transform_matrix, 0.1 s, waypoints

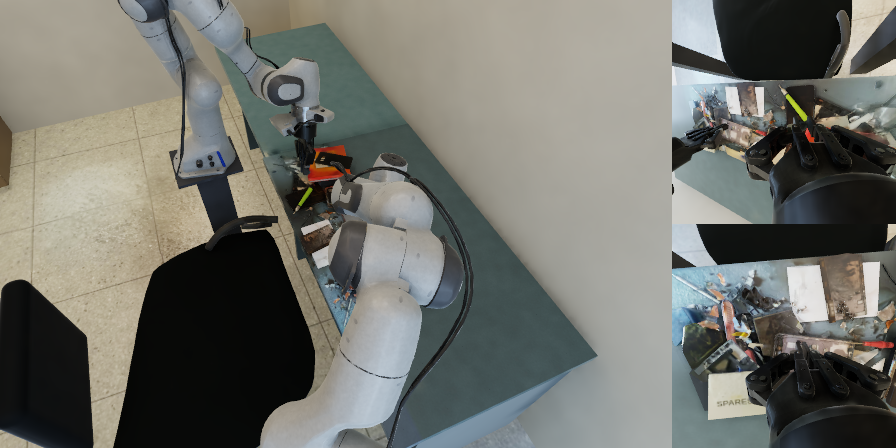R 319 -10 32, -21 2 -98, 7 100 1, 7. L 250 288 108, -18 -34 -92, -3 94 -34, 20. Camera -52 -705 1112, 24 58 -78, 92 -38 0
right matrix: -0.976 0.069 -0.208 0.319 0.065 0.998 0.023 -0.010 0.209 0.009 -0.978 0.032; gripper: 0.007
left matrix: -0.983 -0.033 -0.179 0.250 0.030 0.940 -0.340 0.288 0.180 -0.340 -0.923 0.108; gripper: 0.020

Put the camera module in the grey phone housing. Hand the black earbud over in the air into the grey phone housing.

right matrix: -0.976 0.069 -0.209 0.319 0.067 0.998 0.020 -0.009 0.210 0.005 -0.978 0.056; gripper: 0.019
left matrix: -0.980 0.126 -0.153 0.263 0.182 0.881 -0.437 0.246 0.080 -0.456 -0.887 0.108; gripper: 0.000
